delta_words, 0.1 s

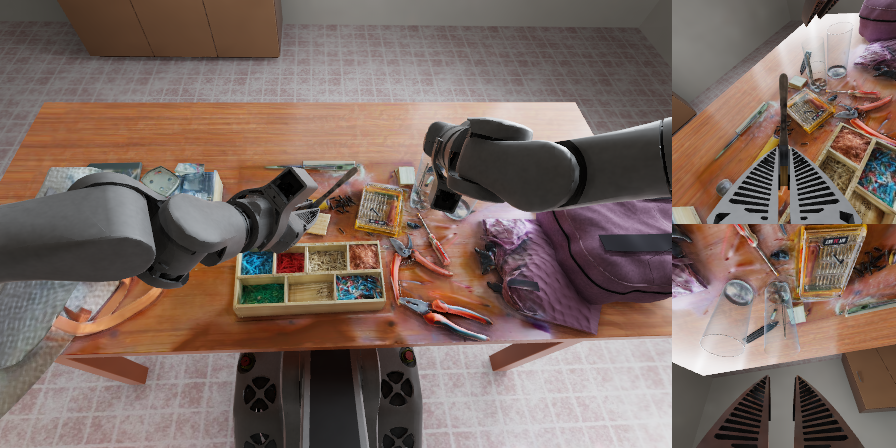R 230 522 509, 16 66 73, -97 -5 25, 31. L -31 571 379, 36 72 60, 65 27 -71, 11. Camera 742, 3 85 52, 100 -3 0

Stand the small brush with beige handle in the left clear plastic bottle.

R right 0 tipaway 0 open 2 L right 10 up 4 away 2 tipaway 1 cw 1 close 7
